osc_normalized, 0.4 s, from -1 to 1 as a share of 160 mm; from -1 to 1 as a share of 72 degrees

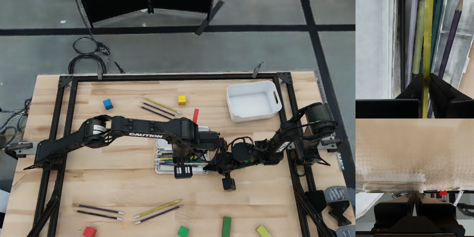R -35 -108 21, -8 87 -49, -100 -9 0, 0. L 2 -10 49, 1 4 -100, -100 -7 -1, 5. Camera -302 -3 1035, 42 0 -91, -2 -100 -1

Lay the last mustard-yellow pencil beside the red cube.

[-0.001, -0.003, -0.001, 0.000, 0.000, 0.000, 1.00, -0.090, 0.012, 0.101, -0.023, -0.001, 0.000, 1.00]
